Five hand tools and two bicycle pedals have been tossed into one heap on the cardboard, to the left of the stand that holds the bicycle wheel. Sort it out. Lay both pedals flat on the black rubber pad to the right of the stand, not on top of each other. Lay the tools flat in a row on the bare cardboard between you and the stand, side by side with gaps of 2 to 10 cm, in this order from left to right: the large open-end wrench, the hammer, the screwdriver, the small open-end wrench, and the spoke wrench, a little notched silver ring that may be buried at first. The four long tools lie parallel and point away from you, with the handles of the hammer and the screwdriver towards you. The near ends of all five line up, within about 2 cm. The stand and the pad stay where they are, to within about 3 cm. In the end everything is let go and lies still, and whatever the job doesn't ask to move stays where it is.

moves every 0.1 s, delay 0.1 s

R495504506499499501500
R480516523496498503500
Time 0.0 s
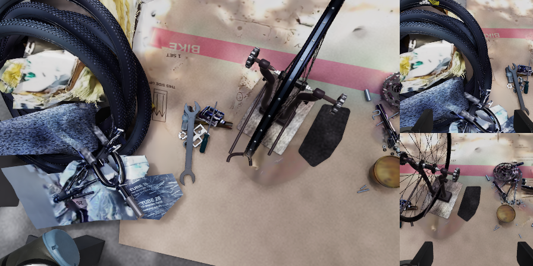C576 R573615233512586550597500476087 L361617287514587548597499474087

R457534546491496505500
R431553564486494507500
R409569569482493508500
R392584564479493507500
R381595551477493504500
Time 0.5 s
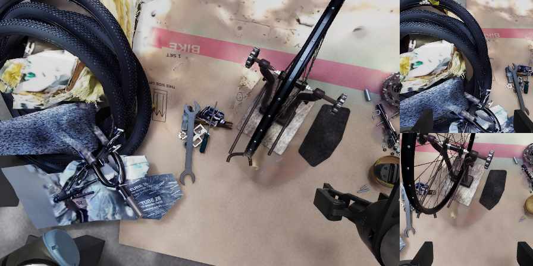C576 R546637255501595533598505483087 L361617287514587548597499474087

R422563528485495502500
R423563515486496500500
R419569506486497499500
R399590501482496498500
R424571493486497498500
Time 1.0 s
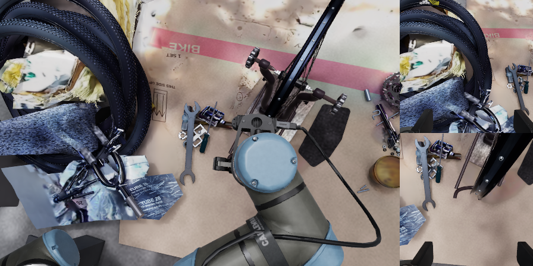C576 R503672266498600505599503490087 L361617287514587548597499474087

R453545492491498498500
R480520496496499499500
R495505500
hold
hold
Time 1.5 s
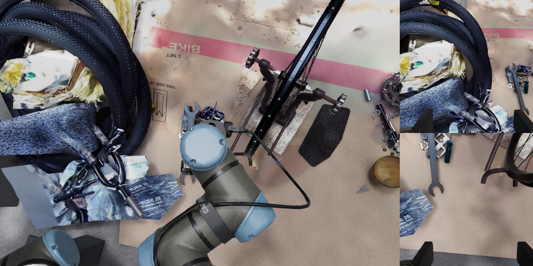C576 R487688264500600494600500492087 L361617287514587548597499474087

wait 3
R497502504
R491510513
R481523527
R471539540
R464553550
R460568555
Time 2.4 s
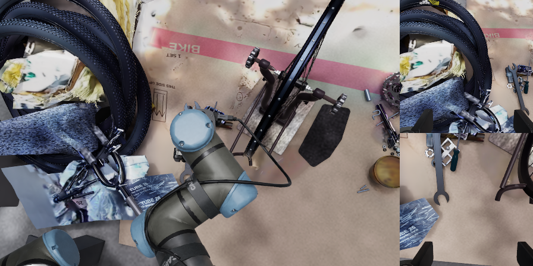C576 R479698275500600494600500492087 L361617287514587548597499474087

R459582557
R461595554
R465603549501500500500
R470607541
R476606533
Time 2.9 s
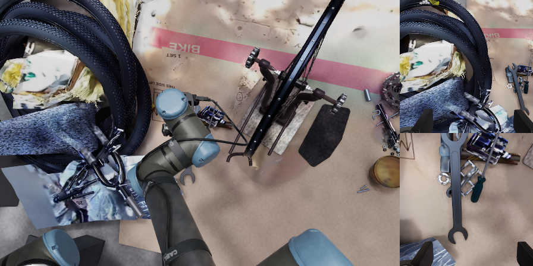C576 R461738299499600495600500492087 L361617287514587548597499474087

R482600523
R488587515
R492567509
R496542504
R499519501
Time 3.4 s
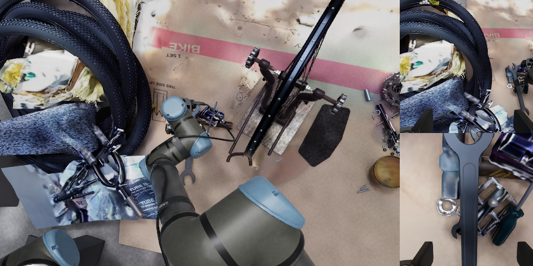C576 R455777309499600495600500492087 L361617287514587548597499474087

R500505500
hold
hold
hold
hold
R500506500500500500475
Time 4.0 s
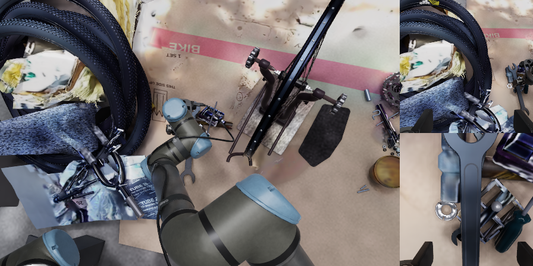C576 R454780309499600495600500492087 L361617287514587548597499474087

R499512500500500500475
R498516501500500500477
R497516501500500500494
R497515501
R498515500
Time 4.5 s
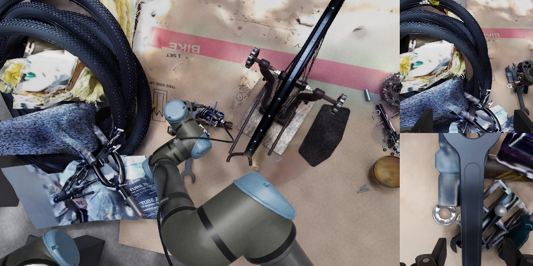C576 R454786309500600495600500492063 L361617287514587548597499474087

R499515500
R499513500
R499511500
R499509500
R500507500
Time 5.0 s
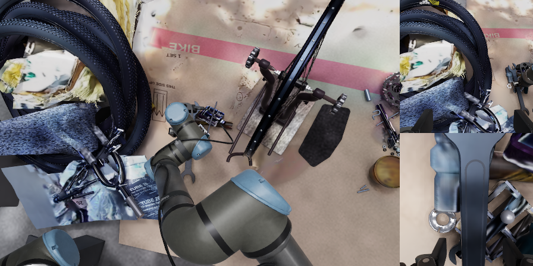C576 R454792309500600495600500492063 L361617287514587548597499474087

R500506500
R500503500501499500477
R499501500501499500477
R499500500500500500479
R499499500500500500495
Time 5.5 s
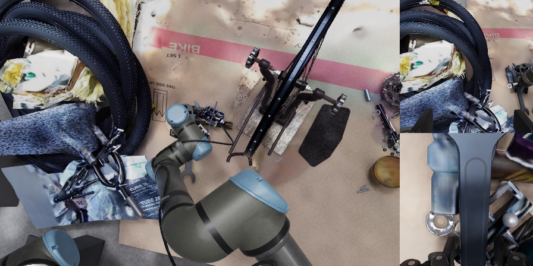C576 R454794309500600496600500493042 L361617287514587548597499474087

hold
hold
hold
hold
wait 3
R500498500500500500460
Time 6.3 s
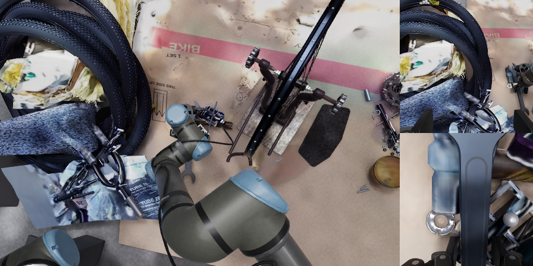C576 R454794309500600496600500493040 L361617287514587548597499474087

R500498500500500500460
R500497500500500500462
R500496500500500500472
R500495500500500500472
R500494500500500500472
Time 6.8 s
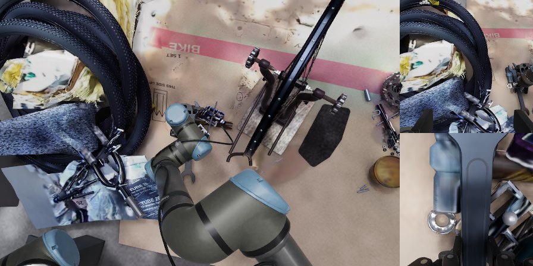C576 R453792309500600496600500493029 L361617287514587548597499474087

R500490500
R500486500
R500483500
R500484500
R500483500
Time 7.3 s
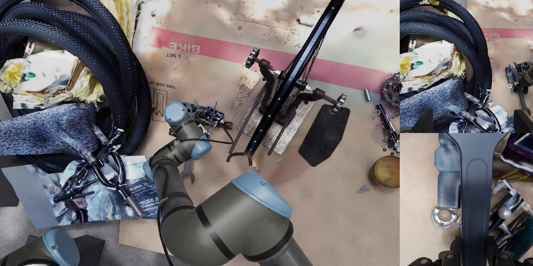C576 R454787309500600496600500493029 L361617287514587548597499474087

R500484500
R500483500
R500486500
R500485500
R500485500
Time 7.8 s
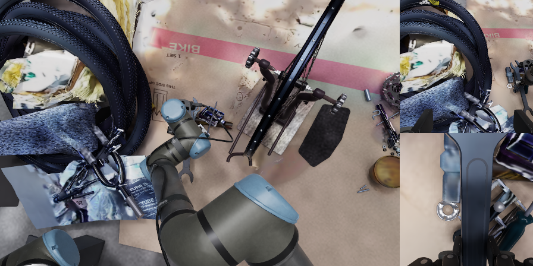C576 R454780309500600496600500493029 L361617287514587548597499474087

R500483500
R500484500
R500484500
R500484500
R500483500
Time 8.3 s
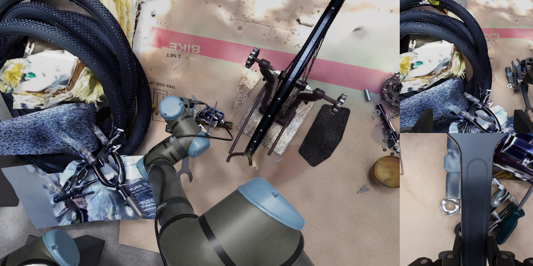C576 R454773309500600496600500493029 L361617287514587548597499474087

R500485500
R500492500
R500498500
hold
hold
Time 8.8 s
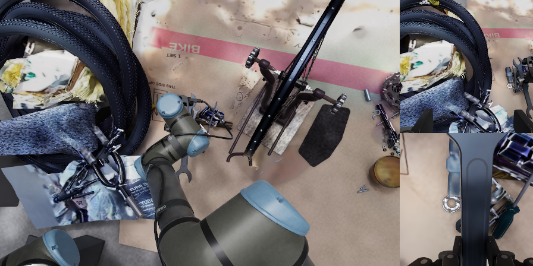C576 R453768309500600496600500493029 L361617287514587548597499474087

R503503492
R511510471498499498490
R523516444497498497490
R533518424496497495490
R539516417496497495490
R537511426496497496490
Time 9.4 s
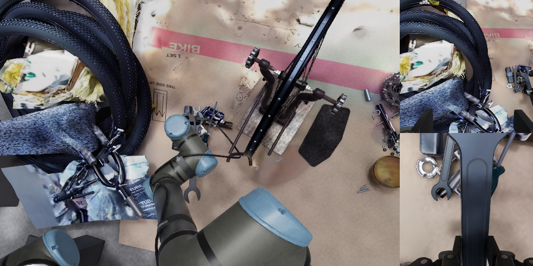C576 R463774288504600492600495496029 L361617287514587548597499474087

R527506449497498497490
R512502477
R502500495
hold
hold
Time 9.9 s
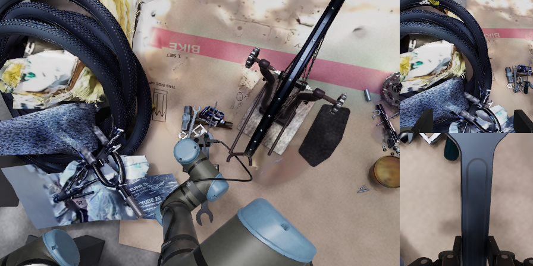C576 R472777271508599489600491498029 L361617287514587548597499474087

hold
R508512485499500499490
R527536451496500495490
R547555419494499492490
R546548423494499492490
R526524459497499496490
R507507489
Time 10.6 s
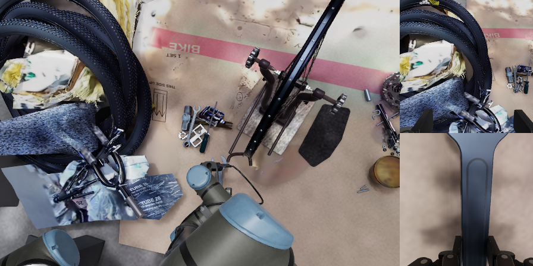C576 R485792248516597483599483500029 L361617287514587548597499474087

R501502499
R501502499
R501502499
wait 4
R500505500
R500509500
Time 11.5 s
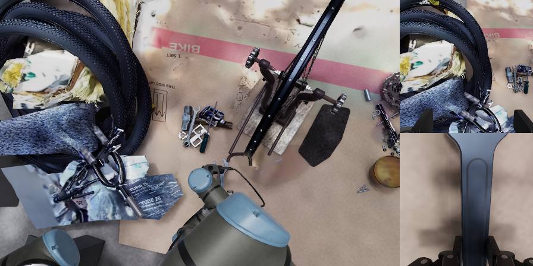C576 R486793246517597483599483500029 L361617287514587548597499474087

R500511500
R500507500
R500506500
R500506500
R500507500
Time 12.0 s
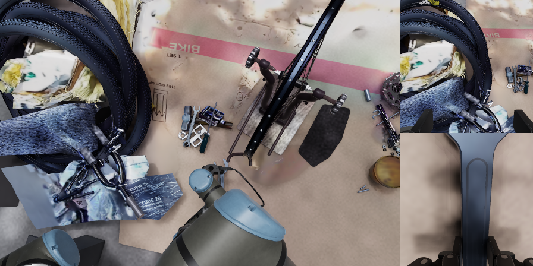C576 R486797246517597483599483500029 L361617287514587548597499474087

R500505500
R500503500500500500521
R500501500500500500521
R500500500500500500521
R501500500500500500513
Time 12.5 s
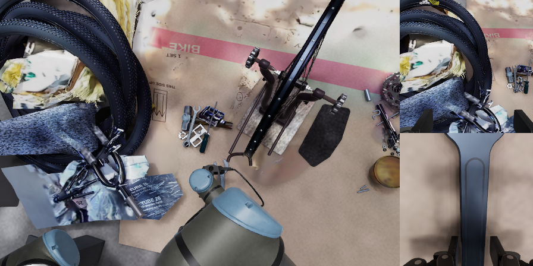C576 R486799246517597483599483500043 L361617287514587548597499474087

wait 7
R499498500
R499496500
R499490500
R498485501
R498482502
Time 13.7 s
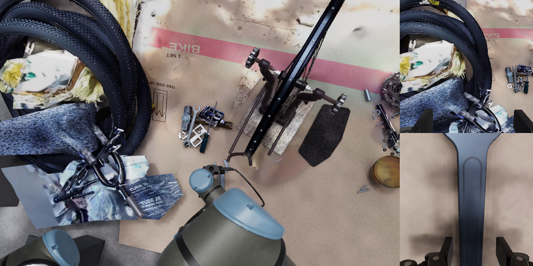C576 R486797246517597482598483500050 L361617287514587548597499474087

R498485502
R499491501
R499497500
hold
hold
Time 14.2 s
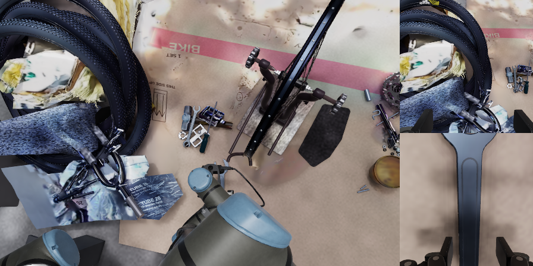C576 R486792246517597482598483500050 L361617287514587548597499474087

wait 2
R493498510501501500500
R479492534502503502500
R464483562503505504500
R458474579503506506500
R463470577503506506500
R475476556502504504500
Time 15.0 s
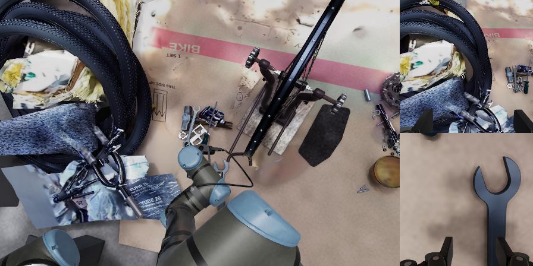C576 R474786268511598485599488494050 L361617287514587548597499474087

R489487526501502502500
R497496506
hold
hold
hold
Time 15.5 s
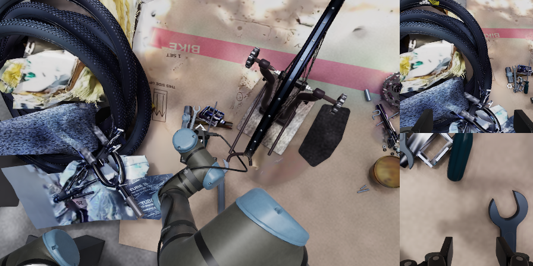C576 R469782278508599486599491491050 L361617287514587548597499474087

R495500509501501501500
R484502529502504502500
R472504554503508504500
R466505571504512505500
R466503574504512506500
R473502565504511505500
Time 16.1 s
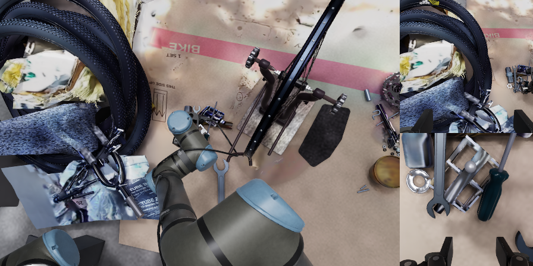C576 R458782299501600490598497480050 L361617287514587548597499474087

R483502543502507503500
R494503519501504501500
R499503503
R501503498
R501502498
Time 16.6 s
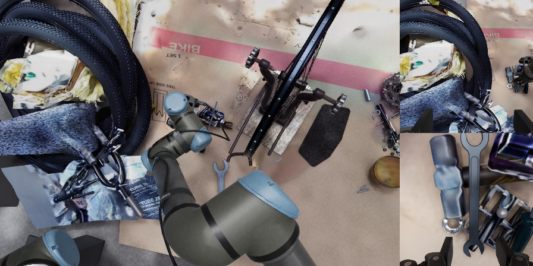C576 R452781313497600494596502472050 L361617287514587548597499474087

R501502498
hold
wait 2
R500507499
R500513499
R499517499500499499500
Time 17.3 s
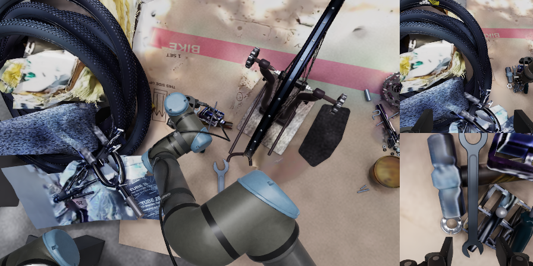C576 R453783313497600493596501471050 L361617287514587548597499474087

R499516500
R499516500
R499516500
R499514500501500499500
R499509500
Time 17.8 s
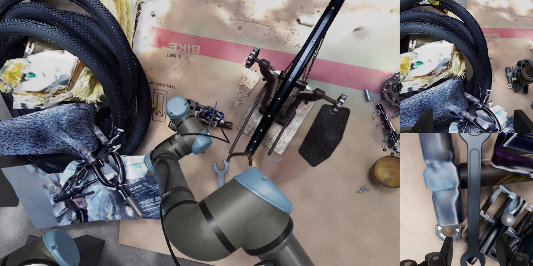C576 R452791312498600493596500472050 L361617287514587548597499474087

R500507500
R500507500
R500507500
R500505501
R500503501500500500460
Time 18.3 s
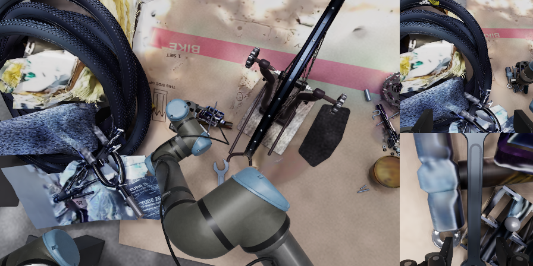C576 R452794312498600494596500472050 L361617287514587548597499474087

R499501501500500500460
R500500500500500500460
R500500500500500500470
R500500500500500500485
R500500500500500500485
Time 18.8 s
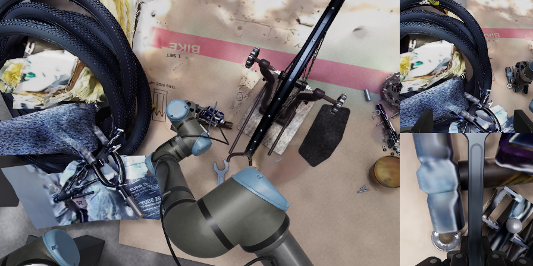C576 R452795312498600494596500472015 L361617287514587548597499474087

R500500500500500500485
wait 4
R500495500
R500491500
R500485500
R499482501
R499480501
R499481501
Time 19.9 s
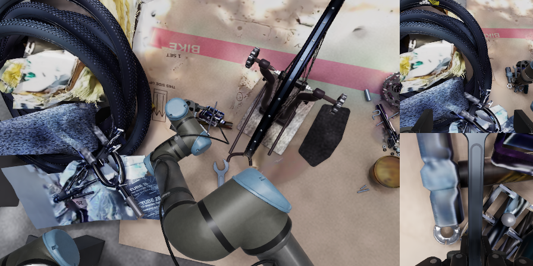C576 R452790312499600494596500472015 L361617287514587548597499474087

R499485501
R499491501
R499496501
R499497501
R499497501
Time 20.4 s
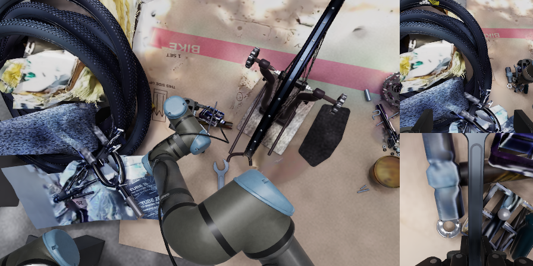C576 R452787312499600494596500472015 L361617287514587548597499474087

R499498501
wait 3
R500499497500499500490
R501497490500496500490
R503493478500491500490
R505489466499487499490
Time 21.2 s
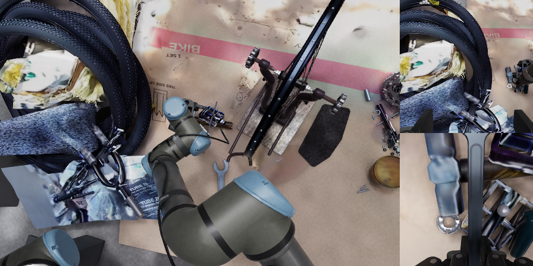C576 R452785310499600494597500475015 L361617287514587548597499474087

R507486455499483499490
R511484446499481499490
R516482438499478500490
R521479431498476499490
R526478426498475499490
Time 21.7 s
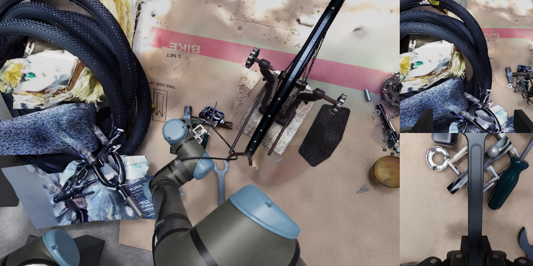C576 R458779286502600492600498504015 L361617287514587548597499474087

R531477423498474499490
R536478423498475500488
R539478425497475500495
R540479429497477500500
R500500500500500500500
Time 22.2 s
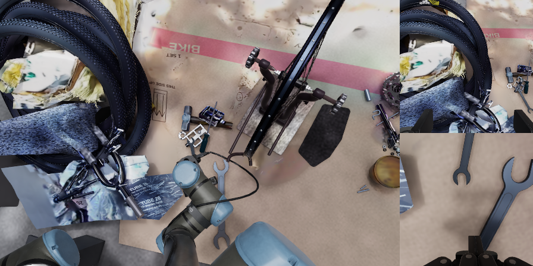C576 R473768251507599489590499543000 L361617287514587548597499474087

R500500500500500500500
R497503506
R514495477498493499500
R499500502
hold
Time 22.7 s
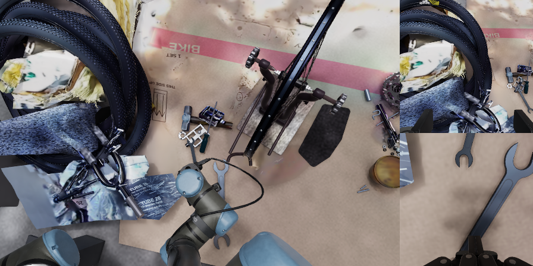C576 R475767248507599489589499546000 L361617287514587548597499474087

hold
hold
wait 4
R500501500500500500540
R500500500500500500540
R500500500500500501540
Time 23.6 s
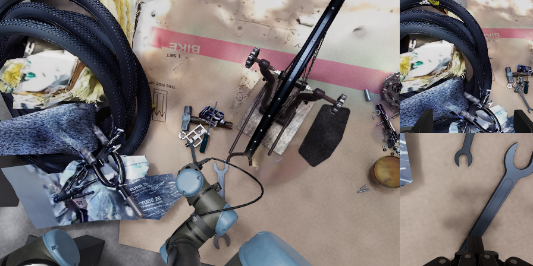C576 R475767248508599489588499547009 L361617287514587548597499474087

R500500500500500501534
R499500500500500500521
R500500499500500500509
hold
hold
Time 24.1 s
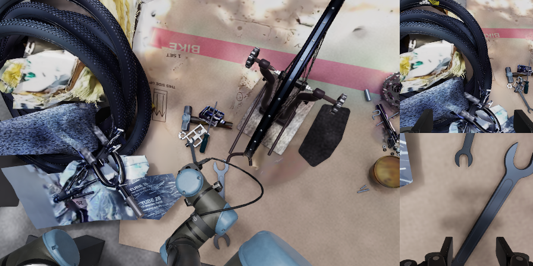C576 R475767248507599489588499547050 L361617287514587548597499474087

hold
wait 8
R497502505501501499500
R490507519502504497500
R481516538504508495500
R474524553505511493500
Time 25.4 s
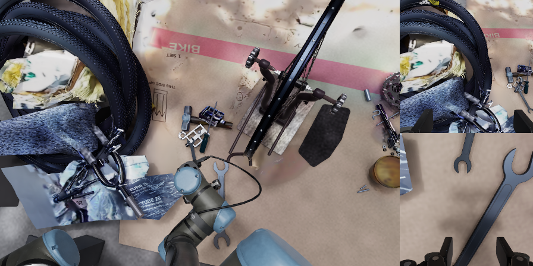C576 R473769252508599490590497544050 L361617287514587548597499474087

R470529562506513492500
R470530565506514491500
R473530562507514491500
R478527554506512492500
R483523542505509494500
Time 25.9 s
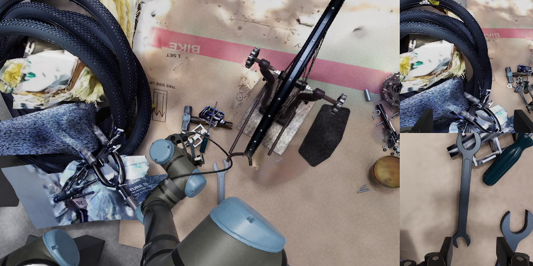C576 R459780280519598498595482523050 L361617287514587548597499474087

R490515526503506496500
R497508511502503498500
R500504502
R501503499
R501503499
